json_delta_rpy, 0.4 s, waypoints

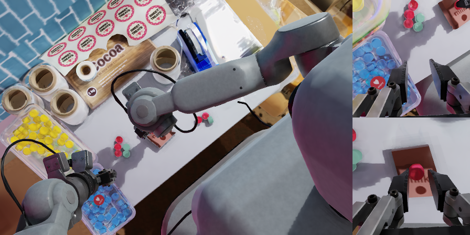R 279 82 45, -1 -1 -100, 6 -100 1, 26. L 243 248 129, 0 -31 -95, -37 -88 29, 27. Camera 101 143 1280, 13 -10 -99, -62 -78 0

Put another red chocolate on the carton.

{"right": {"position": {"x": -17.9, "y": -38.3, "z": 13.0}, "rotation": {"roll": 0.7, "pitch": -0.2, "yaw": 14.9}, "grip": 0.27}, "left": {"position": {"x": 0.0, "y": 0.1, "z": 0.0}, "rotation": {"roll": 0.1, "pitch": 0.0, "yaw": 0.0}, "grip": 0.26}}
